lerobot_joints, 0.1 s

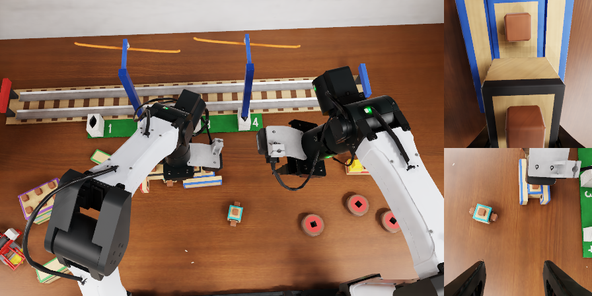R joints 13 87 81 -73 -31 -77, 273 -96 212, 3 55 -84, 100 3 6, 44. L joints -24 111 78 -59 -1 63, 317 111 54, -3 2 -100, -100 -4 3, 31. Camera 29 22 899, 37 -1 -93, -4 -100 0
{"right_j1.pos": 13.4, "right_j2.pos": 87.2, "right_j3.pos": 80.5, "right_j4.pos": -72.7, "right_j5.pos": -31.3, "right_j6.pos": -76.8, "right_grip.pos": 47, "left_j1.pos": -24.1, "left_j2.pos": 111.3, "left_j3.pos": 78.4, "left_j4.pos": -59.1, "left_j5.pos": -1.1, "left_j6.pos": 63.5, "left_grip.pos": 34}

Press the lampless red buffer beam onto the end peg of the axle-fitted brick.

{"right_j1.pos": 13.4, "right_j2.pos": 87.2, "right_j3.pos": 80.5, "right_j4.pos": -72.7, "right_j5.pos": -31.3, "right_j6.pos": -76.8, "right_grip.pos": 47, "left_j1.pos": -24.0, "left_j2.pos": 111.7, "left_j3.pos": 78.3, "left_j4.pos": -59.0, "left_j5.pos": -1.2, "left_j6.pos": 63.5, "left_grip.pos": 0}
